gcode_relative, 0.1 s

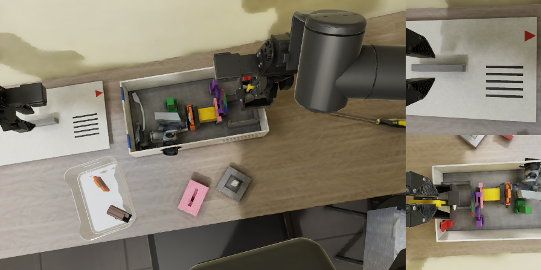R 425 -124 218, 5 11 -99, 100 -5 5, 11. L 465 454 89, 0 -2 -100, -100 0 0, 32. Camera 202 34 990, 16 -3 -99, -16 -99 0

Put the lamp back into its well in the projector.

T1 G91 G1 X-3.1 Y2.2 Z-5.5 A-0.1 B0.3 C0.5 S0.0
T2 G91 G1 X0.0 Y0.0 Z0.0 A0.0 B0.0 C0.0 S32.0
